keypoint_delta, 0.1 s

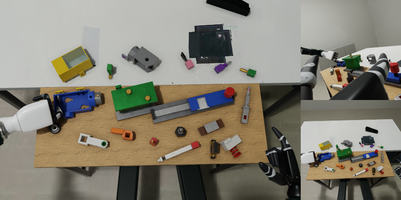R 311 854 132, -80 -31 52, 45 27 85, 98, tips 13 37 187, 33 150 185, 7 87 132, -14 98 127, -34 112 121. L -315 982 272, 24 82 52, 95 -32 7, 24, tips 11 102 182, 1 135 195, 15 94 146, 37 102 140, 57 114 131. Camera 1017, 0 96 29, 100 0 0

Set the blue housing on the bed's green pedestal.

L500498502496501500504498501t500500500
